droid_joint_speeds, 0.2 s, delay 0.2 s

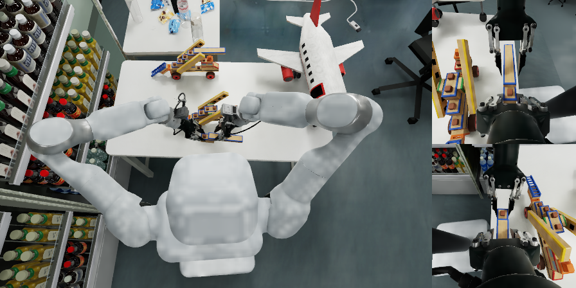R joints 80 63 -125 117 93 -12 -29, 367 -39 170, -2 47 -88, 99 -9 -7, 41. L joints -58 -50 105 -110 -71 19 38, 372 13 147, -13 -55 -83, -99 11 8, 31. Camera -27 -25 1216, 32 -1 -95, -6 -100 -1

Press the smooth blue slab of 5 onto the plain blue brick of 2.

[0.28, -0.13, -0.08, 0.01, -0.05, -0.07, -0.28, 0.53, 0.00, 0.00, 0.00, 0.00, 0.00, 0.00, 0.00, 1.00]
